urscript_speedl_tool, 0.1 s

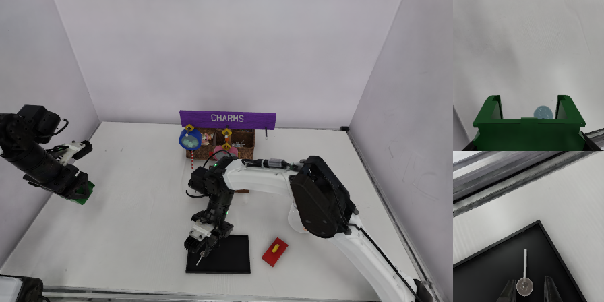R -49 669 341, -30 79 -53, -87 -1 48, 23. L -380 511 417, 8 97 24, 94 1 -35, 74. Camera 691, 1 67 75, 100 -2 0

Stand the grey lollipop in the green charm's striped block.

speedl(in_tool([-0.005, -0.007, 0.006, 0.00, 0.00, 0.00]), a=5) # right
rq_move(192) # right
speedl(in_tool([0.000, 0.000, 0.000, 0.00, 0.00, 0.00]), a=5) # left
rq_move(68) # left
